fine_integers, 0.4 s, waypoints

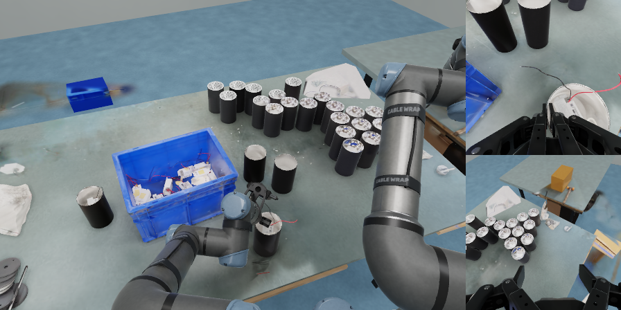R 344 -709 574, 36 -46 -81, -83 -56 -4, 88. L 395 -182 149, 32 -40 -86, -79 -62 -1, 7. Camera -164 113 1103, 66 -24 -71, -34 -94 0
34383,-70928,57388,24409,-13152,8193,8759,39527,-18170,14925,25436,-12414,6971,688

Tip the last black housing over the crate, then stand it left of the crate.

34386,-70924,57388,24424,-13151,8169,8760,39442,-18101,17990,25502,-12438,6814,5
